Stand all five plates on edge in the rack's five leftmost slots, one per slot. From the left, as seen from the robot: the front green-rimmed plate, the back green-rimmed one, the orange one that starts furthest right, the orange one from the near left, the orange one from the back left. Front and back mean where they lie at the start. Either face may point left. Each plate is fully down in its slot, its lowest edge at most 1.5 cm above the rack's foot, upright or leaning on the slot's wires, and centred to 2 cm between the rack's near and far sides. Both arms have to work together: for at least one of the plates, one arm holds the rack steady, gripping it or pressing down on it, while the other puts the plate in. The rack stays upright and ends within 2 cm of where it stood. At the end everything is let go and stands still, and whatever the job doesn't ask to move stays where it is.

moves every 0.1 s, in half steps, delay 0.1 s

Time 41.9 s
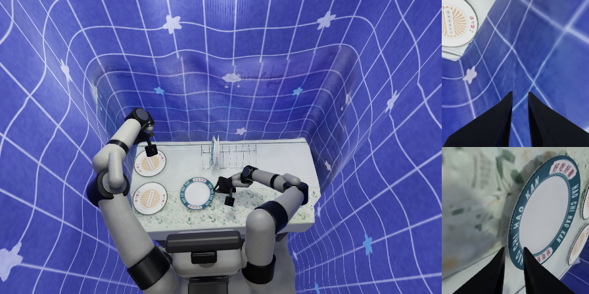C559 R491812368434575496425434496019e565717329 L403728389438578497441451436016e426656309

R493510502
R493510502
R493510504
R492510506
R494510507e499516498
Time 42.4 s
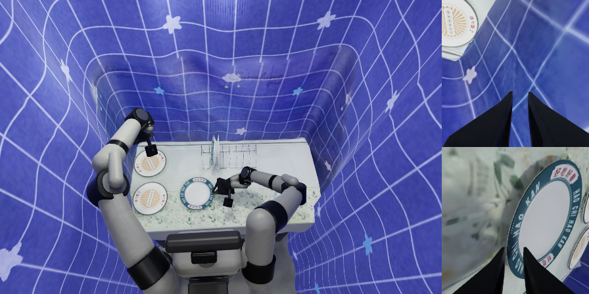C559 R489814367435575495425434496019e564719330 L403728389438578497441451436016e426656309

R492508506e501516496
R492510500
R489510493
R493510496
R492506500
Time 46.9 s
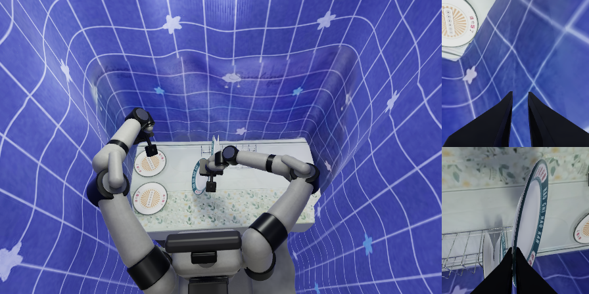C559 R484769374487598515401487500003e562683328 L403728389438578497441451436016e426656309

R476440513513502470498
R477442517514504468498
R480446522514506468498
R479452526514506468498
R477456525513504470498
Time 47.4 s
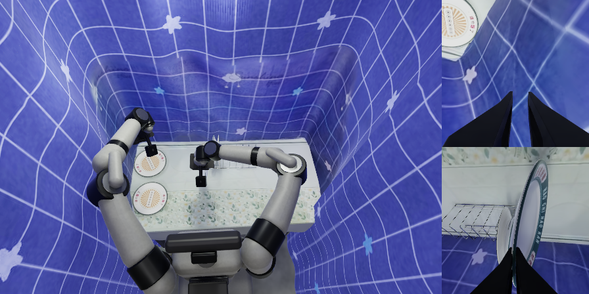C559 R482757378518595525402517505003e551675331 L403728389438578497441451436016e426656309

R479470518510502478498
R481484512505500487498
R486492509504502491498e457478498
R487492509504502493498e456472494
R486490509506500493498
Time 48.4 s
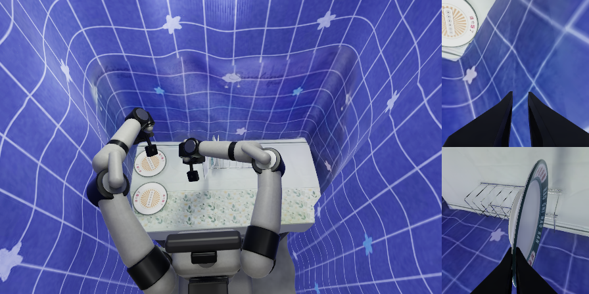C559 R480753384541585531409540512003e534670333 L403728389438578497441451436016e426656309

R486492499
R488494497
R493498496
R497500497
hold
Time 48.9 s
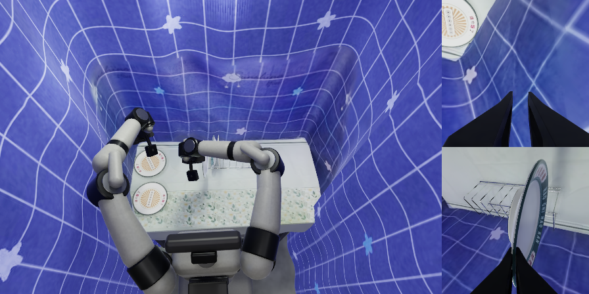C559 R479752385540586532409539512003e533669332 L403728389438578497441451436016e426656309

hold
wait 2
R497508512494498501498
R498516526487498501498
R499530547491502502498
R502542552e469532517
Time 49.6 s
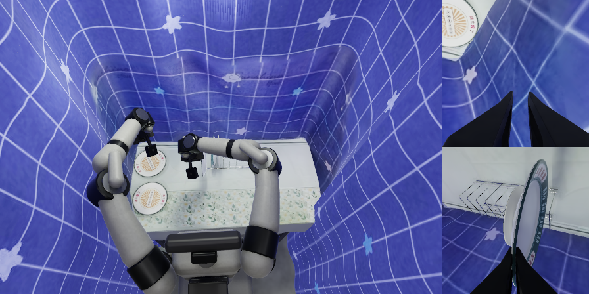C559 R478753388539587529408538509003e531671334 L403728389438578497441451436016e426656309

R499548555e461534515
R497544557
R497544557
R500548553
R499534529
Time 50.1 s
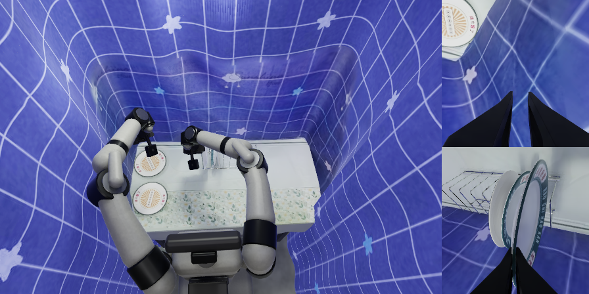C559 R478763402539587528408538509003e523680338 L403728389438578497441451436016e426656309

R499534520
R498534524
R502538527
R505528514
R501522506
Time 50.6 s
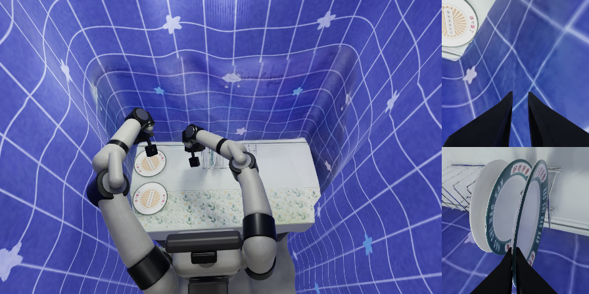C559 R478771409539588528408538509003e517688340 L403728389438578497441451436016e426656309

R501522506
R504522507
R505522503
R505518505
R505514505
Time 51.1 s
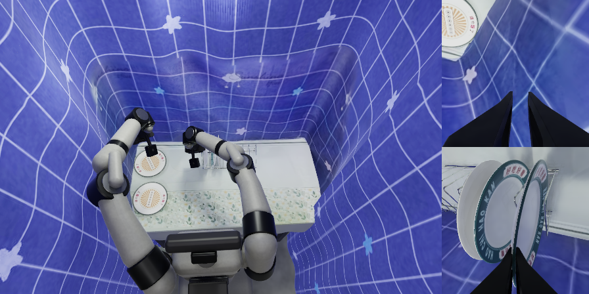C559 R477775410539588528408538509003e515691341 L403728389438578497441451436016e426656309

R505514505
R505514505
R503514503
R504512501
R503506503
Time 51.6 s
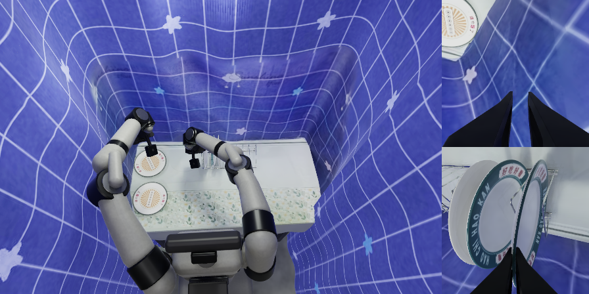C559 R477778410539588528408538508003e514693341 L403728389438578497441451436016e426656309

R505504503
R505502503
R506504501
R506502501
R506502501
R504502501
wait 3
R502500500500500500514
R502500500500500500511
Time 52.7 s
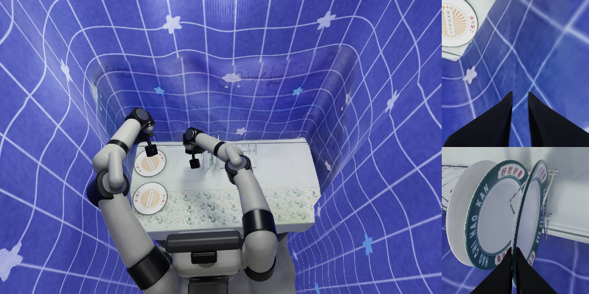C559 R477778411539588528408538508003e514694341 L403728389438578497441451436016e426656309

R500500500500498500509
hold
hold
hold
R496476493
R492454484
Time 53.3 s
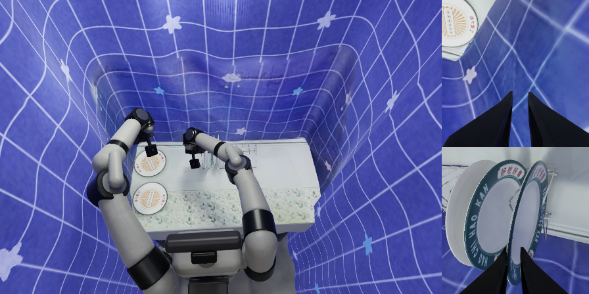C559 R477778410538588528408538508012e514693341 L403728389438578497441451436016e426656309

R475470467497500512500
R463500458494498523500
R481514469494498517500
R482520471496500518500
R466528463494500525500
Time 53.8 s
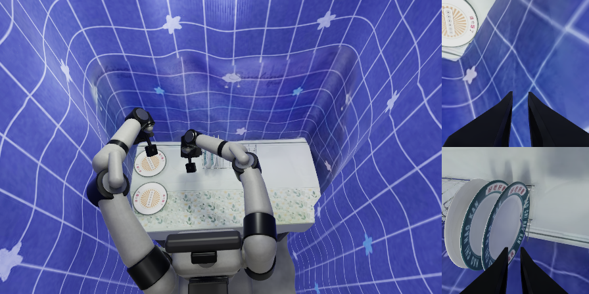C559 R471775402527593526404527503012e520689341 L403728389438578497441451436016e426656309

R467528459492498523500
R467530459492498523500
R465534457492498527500
R471532460491498520500
R469534460491498520500
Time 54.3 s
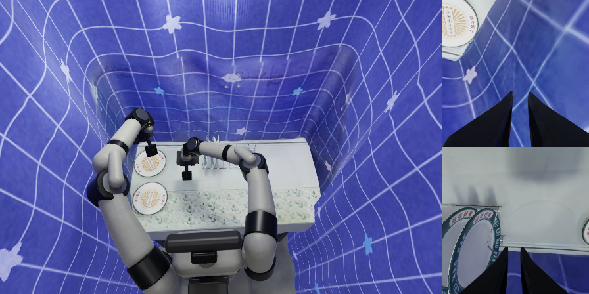C559 R461782392506598521400506499012e526691341 L403728389438578497441451436016e426656309

R459534455492498527500
R467534457492498523500
R471534460492498523500
R464534461493496527500
R470532462493496521500
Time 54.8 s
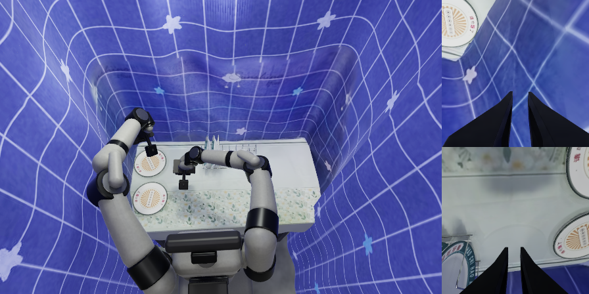C559 R452789382484598514401484496012e530697342 L403728389438578497441451436016e426656309

R471536460493498521500
R460536460493498527500
R467534459492498523500
R469540460491496520500
R460538460492496525500
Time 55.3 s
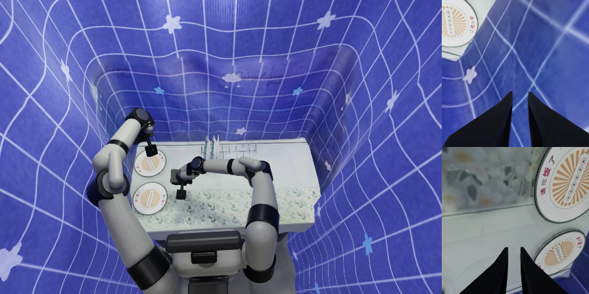C559 R443797373464593507407464495012e532706342 L403728389438578497441451436016e426656309

R469536466493498521500
R469536466493498521500
R470534472493498519500
R474534473494498517500
R477526476494496515500
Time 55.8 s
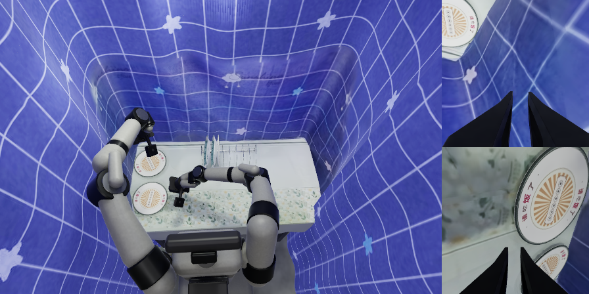C559 R436806365447585501415447495012e532716341 L403728389438578497441451436016e426656309

R485514484496498507500
R492514492499500506500
R489514493498498508500e498526493
R489518493498500508500
R492516492497500505500
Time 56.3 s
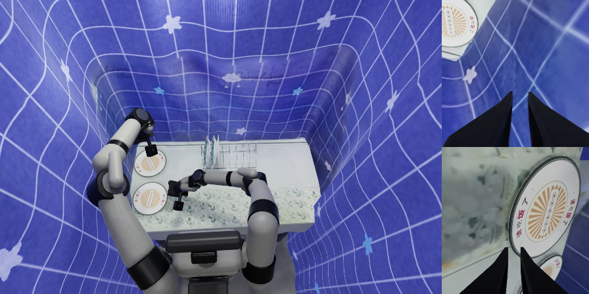C559 R432809362440580498420440495012e530722339 L403728389438578497441451436016e426656309

R493512494499500506500
R493510496
R493510496499500504500
R491508496497498505500
R493508494
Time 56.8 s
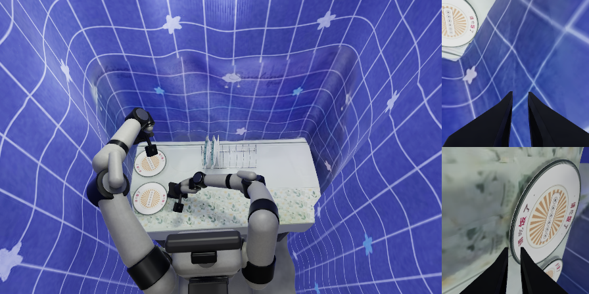C559 R431812361437578497423437495012e529725339 L403728389438578497441451436016e426656309

R496504499
R496500499
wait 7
R501500502
R504500507
R506500510
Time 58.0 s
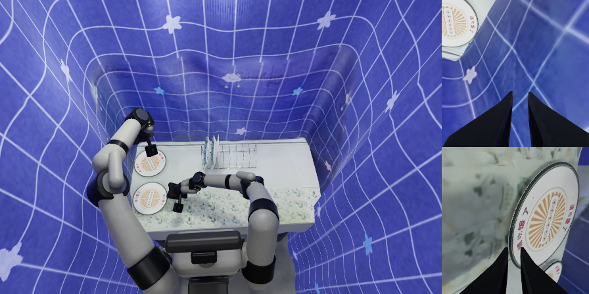C559 R431813361436577496423436496012e529726338 L403728389438578497441451436016e426656309

R506500510502502500500
R501504504
R497506503
R495510503
R494508501
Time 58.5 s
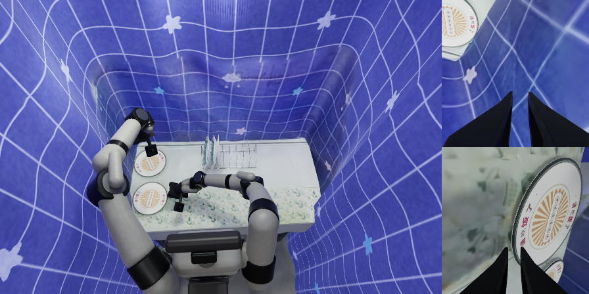C559 R431814362436577496423436495012e528727338 L403728389438578497441451436016e426656309

R490506500
R492508500
R491508502
R496504501
R494504499
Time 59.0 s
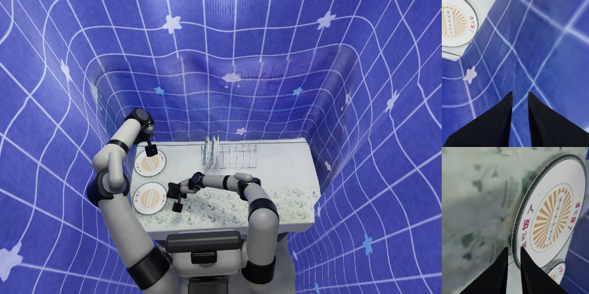C559 R429816363436577497423436496012e526728338 L403728389438578497441451436016e426656309

R492504498
R490506498
R490506498
R490506500
R492506500
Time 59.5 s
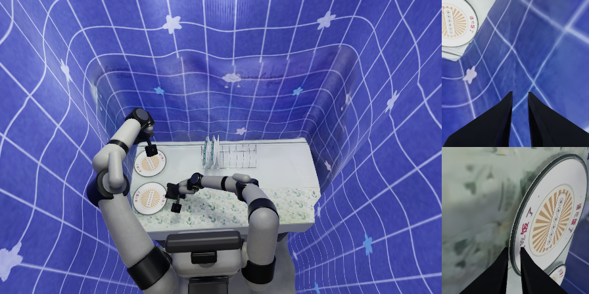C559 R428817363436577497424436496012e524729337 L403728389438578497441451436016e426656309

R492504498
R494502499
R498504500
R498504500
R500504498
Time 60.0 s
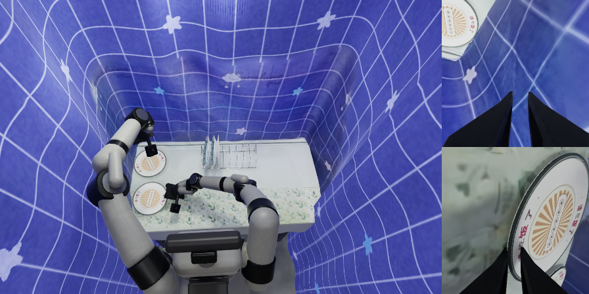C559 R426818363436576497424436496012e522730337 L403728389438578497441451436016e426656309

R499504498
R500506498
R500508498
R500500500
hold
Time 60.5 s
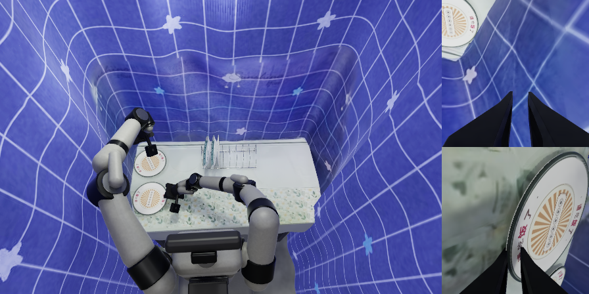C559 R426818363435576497424435495012e521730337 L403728389438578497441451436016e426656309

hold
hold
R500500500500500502488
R500500500500500500488
R500500500500500500491
R500500500500500500492
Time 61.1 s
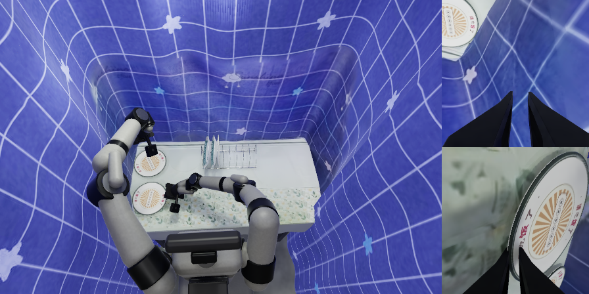C559 R426818363435576497424435496009e522730337 L403728389438578497441451436016e426656309

R500500500500500500492
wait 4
R500478500
R498458500
R491430502
R492420508502502499493
R480406507502502499494
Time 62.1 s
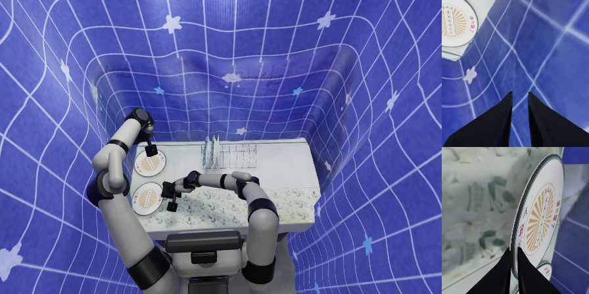C559 R423808361434575495425434496006e525726339 L403728389438578497441451436016e426656309

R470396507
R480390507502502499500
R496392507505502495500
R536430511507504487500
R565462513510506484500
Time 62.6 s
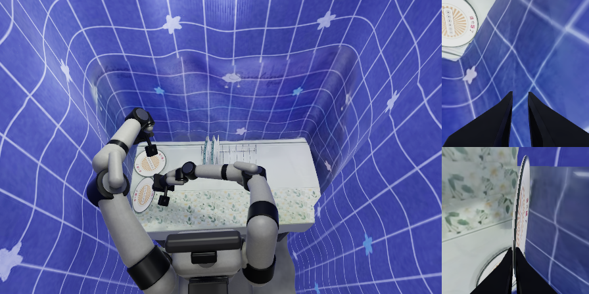C559 R420784360437577496423437495003e530712342 L403728389438578497441451436016e426656309

R581480513509506480498
R557490510506504485498
R549484510507506487498
R561482504508506485498
R572480499507504481498
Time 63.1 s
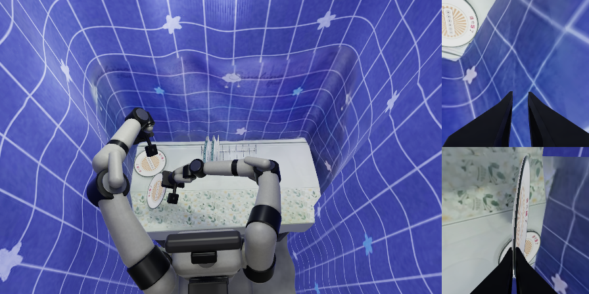C559 R435779361448585503415448494003e539701341 L403728389438578497441451436016e426656309

R556486514507506487498
R555486511507506487498
R563486503508504483498
R572482501509504480498
R553484513508506485498e528474484
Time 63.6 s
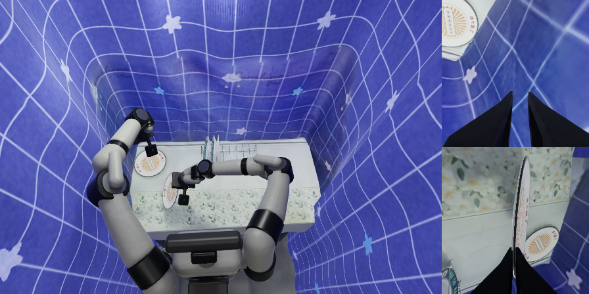C559 R450777361461592509408462493003e547691338 L403728389438578497441451436016e426656309

R553486511507506487498e529476482
R563486503508506483498
R576484502509506480498
R553484513510506486498
R551484510509504488498
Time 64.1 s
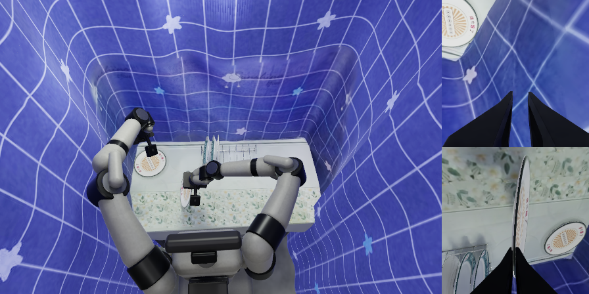C559 R466774361476596516403476495003e554683333 L403728389438578497441451436016e426656309

R565484505508504483498
R578484502509504480498
R555486511510504486498
R550484506508504485498
R563482503509504481498
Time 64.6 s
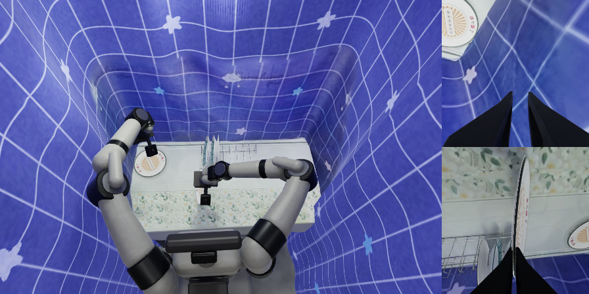C559 R480772362489597522401489497003e559676326 L403728389438578497441451436016e426656309

R573478503511504478498
R553484509510504486498
R546480505507504487498
R551478502508504485498
R556478505508504483498
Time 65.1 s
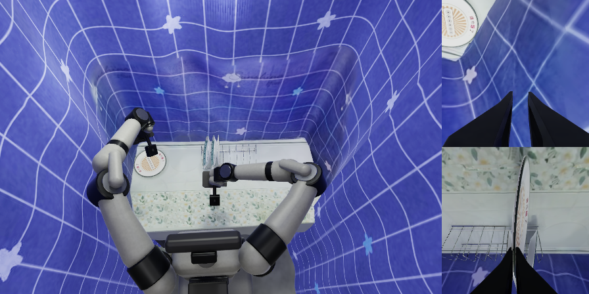C559 R494768362503596528400503500003e562670321 L403728389438578497441451436016e426656309

R544482504507502487498
R528486503506500491498
R531470499505502487498
R537454501506502483498
R524464504507502489498e512486476
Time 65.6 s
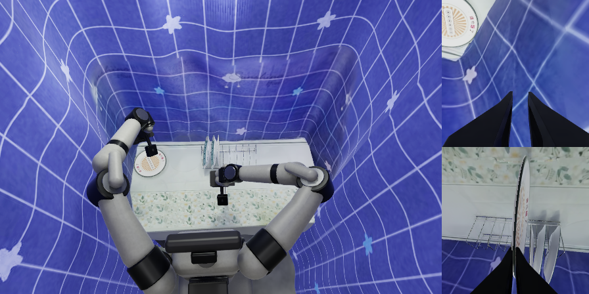C559 R504763362515593532401515502003e564665315 L403728389438578497441451436016e426656309

R508484502e511500490
hold
hold
hold
hold
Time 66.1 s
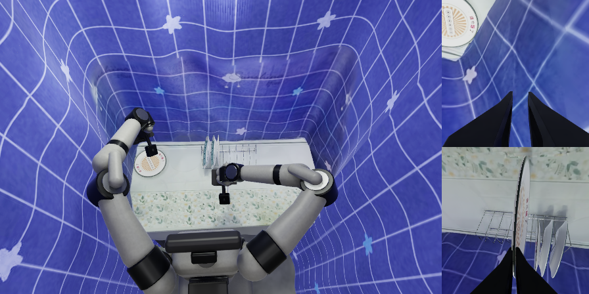C559 R506760363518592534402518503003e565664313 L403728389438578497441451436016e426656309

hold
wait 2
R501504521
R503510538
R503514563
R498514569
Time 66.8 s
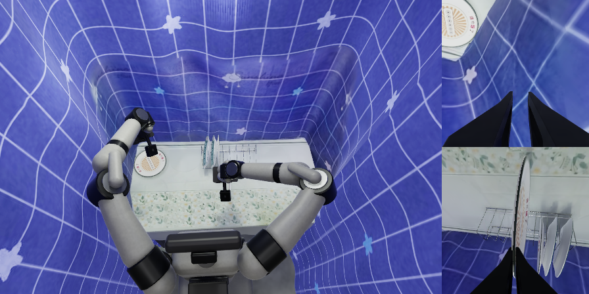C559 R508761368520592534402519505003e565665314 L403728389438578497441451436016e426656309

R492510550
R495510548
R494512558
R497506555
R494508550
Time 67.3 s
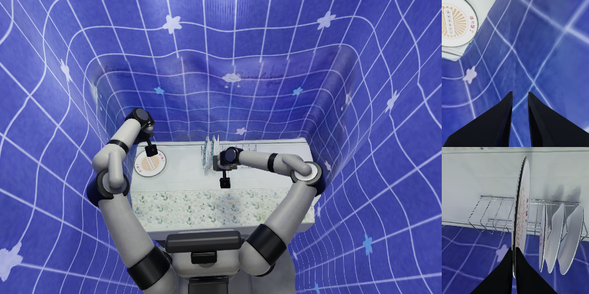C559 R508763382520592534402519505003e561670322 L403728389438578497441451436016e426656309

R492512558
R494508552
R497510549
R492516558
R496510550
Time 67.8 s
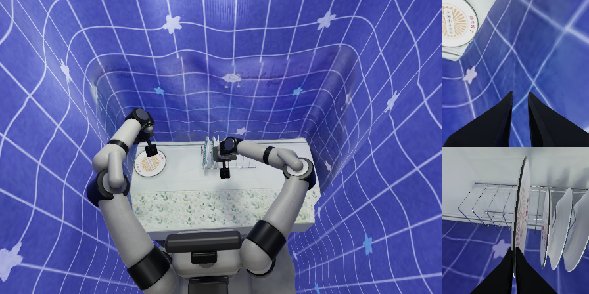C559 R507765395520592534402519504003e556674328 L403728389438578497441451436016e426656309

R495518540
R494522542
R497520547
R496514524
R492516515
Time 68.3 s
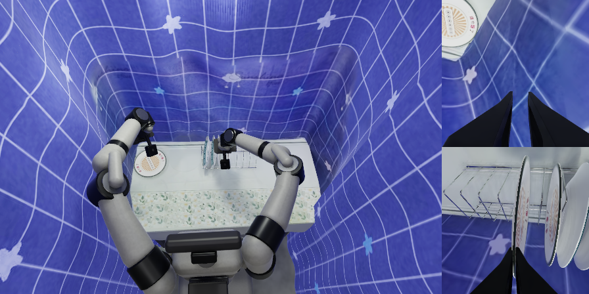C559 R508769406520592534402519505003e551681333 L403728389438578497441451436016e426656309

R493520513
R497520514
R496518509
R494512509
R494510509
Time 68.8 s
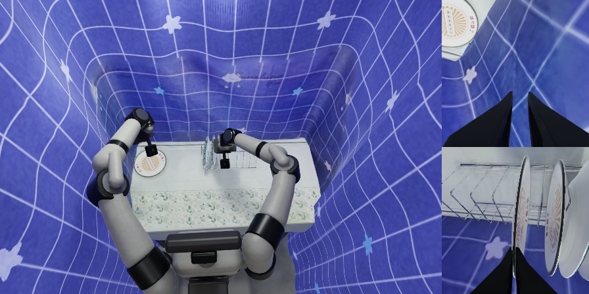C559 R508774409520592534402519504003e549684335 L403728389438578497441451436016e426656309

R496508509
R496508507
R496508507
R496508507
R497504505
